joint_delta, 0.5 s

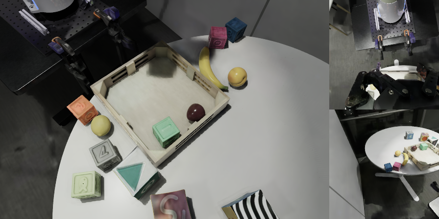R joints -4 -26 4 -145 -3 99 12, 305 -20 336, -33 -9 -94, 16 98 -15, 87. Camera 764 -264 571, -30 34 -89, 75 66 0

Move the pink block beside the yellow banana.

R543566531501513609489500
